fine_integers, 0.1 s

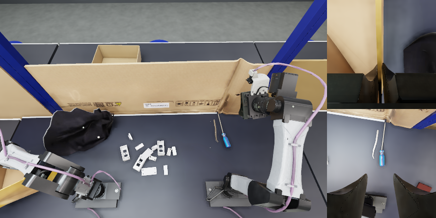R 253 -340 325, 62 7 -78, 15 -99 3, 46. L 98 615 149, 8 53 -85, 99 -10 3, 5. Camera -104 -3 922, 53 0 -85, -1 -100 0
25341,-33969,32548,-29334,-2371,-10271,4643,9848,61511,14899,-20075,-18417,-6090,458

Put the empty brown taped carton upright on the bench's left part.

25344,-33970,32530,-29336,-2388,-10267,4756,9289,61396,14702,-20078,-18197,-5702,0
